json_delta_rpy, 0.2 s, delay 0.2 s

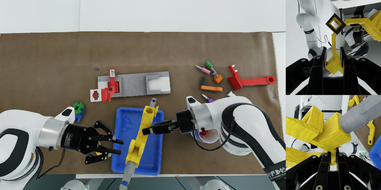R 396 -8 301, -24 96 -14, 5 -13 -99, 11. L 354 80 357, -25 -96 -14, 96 -26 10, 30. Camera 459 2 858, 12 0 -99, -1 -100 0

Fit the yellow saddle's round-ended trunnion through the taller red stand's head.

{"right": {"grip": 0.00}, "left": {"position": {"x": -1.5, "y": -0.4, "z": 0.3}}}
